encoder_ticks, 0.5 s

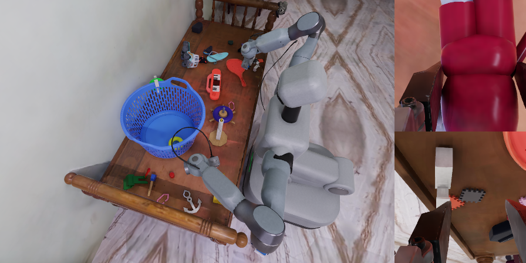R joints -58 -45 -5 116 10 -27 -60, 235 -657 141, -10 -62 -78, 98 -18 2, 38. L joints 81 24 -42 -119 -21 -29 60, 322 234 98, -4 -36 -93, -53 80 -29, 46. Camera 241 638 1180, 16 -49 -86, -95 -31 0
1387,1542,1987,3363,2162,1736,1368,38,2965,2326,1571,692,1808,1714,2729,46

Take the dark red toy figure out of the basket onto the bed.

1381,1537,1936,3358,2158,1721,1392,38,3041,2312,1562,696,1877,1701,2677,0
